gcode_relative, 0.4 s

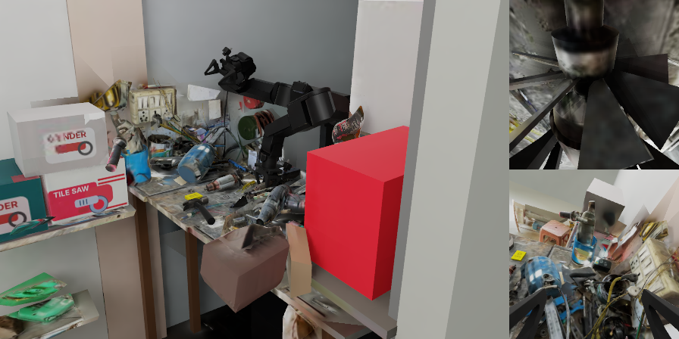R 341 -299 392, 93 1 -36, 12 -95 30, 99. L 376 141 30, 16 -2 -99, 1 100 -2, 51. Camera 1378 1548 740, -53 -78 -34, -83 56 0

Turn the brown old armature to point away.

T1 G91 G1 X0.0 Y0.0 Z0.0 A0.0 B0.0 C0.0 S99.2
T2 G91 G1 X1.0 Y0.4 Z0.4 A0.2 B0.1 C-0.1 S15.8
